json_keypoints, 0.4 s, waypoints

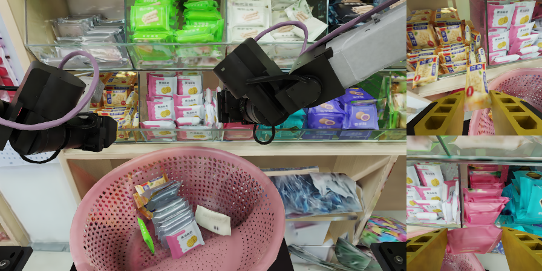R 273 -92 150, 89 9 -44, 10 -100 0, 66. L 230 202 123, 86 -22 -47, -23 -97 3, 30. Camera -247 -9 416, 84 0 -55, 0 -100 -1
{"right": {"points": [165.5, -102.7, 202.5, 268.7, -49.6, 149.6, 277.0, -135.3, 149.9]}, "left": {"points": [127.4, 228.2, 179.4, 224.2, 177.7, 123.5, 235.9, 226.7, 122.2]}}

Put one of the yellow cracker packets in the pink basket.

{"right": {"points": [93.5, -120.6, 205.1, 139.3, -31.2, 127.1, 192.0, -97.2, 128.1]}, "left": {"points": [86.0, 193.9, 173.8, 127.5, 114.8, 90.2, 162.7, 146.8, 90.9]}}
